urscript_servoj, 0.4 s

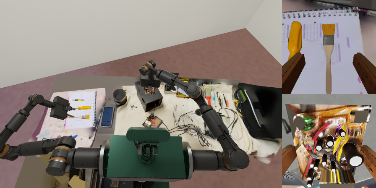R joints 2 113 146 30 121 -76 52, 533 -39 173, 0 -1 -100, 8 100 -1, 65. L joints -70 -13 75 -115 -109 75 70, 351 515 111, 4 -57 -82, -100 -6 -1, 48. Camera -130 32 1237, 50 -1 -87, 2 -100 2
servoj([0.0322, 1.9726, 2.5442, 0.5200, 2.1199, -1.3191, 0.9142]) # right
rq_move(24) # right
servoj([-1.2136, -0.2190, 1.3170, -2.0084, -1.9051, 1.3084, 1.2192]) # left
rq_move(86) # left

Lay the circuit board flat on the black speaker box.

servoj([0.0212, 1.9791, 2.5440, 0.5038, 2.1174, -1.3259, 0.9126]) # right
rq_move(170) # right
servoj([-1.2025, -0.2319, 1.3100, -2.0086, -1.8962, 1.3100, 1.2215]) # left
